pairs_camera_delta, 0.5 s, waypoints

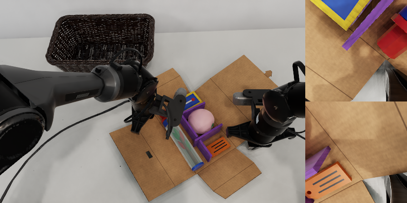R 243 105 634, 5 52 86, 100 1 -7, 0. L -14 31 686, 5 32 95, -31 91 -29, 0. Camera 625, -5 -50 -86

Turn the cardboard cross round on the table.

R: position x=+19 y=-44 z=+21 rotation rx=-0.3 ry=-8.8 rz=-15.0 | L: position x=+6 y=+37 z=-22 rotation rx=-5.5 ry=-9.2 rz=-19.9
